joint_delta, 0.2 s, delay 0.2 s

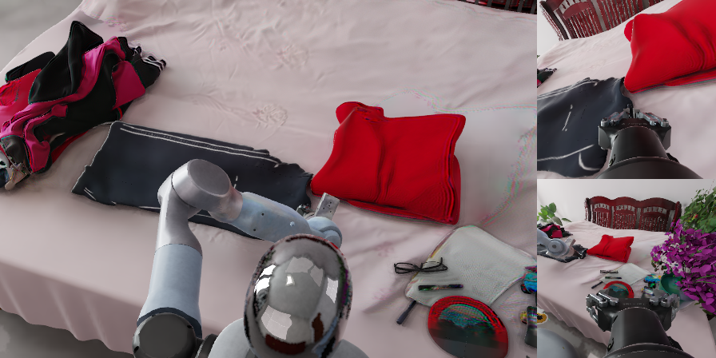R joints -131 52 111 123 54 -32 -50, 300 -446 272, 77 31 -55, 39 -92 2, 103. L joints 152 72 -83 -81 -126 -1 -63, 661 137 20, 70 27 -66, 3 -94 -34, 10. Camera -381 -92 1490, 59 19 -78, 31 -95 0

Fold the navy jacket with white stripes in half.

L498497499496499496495490
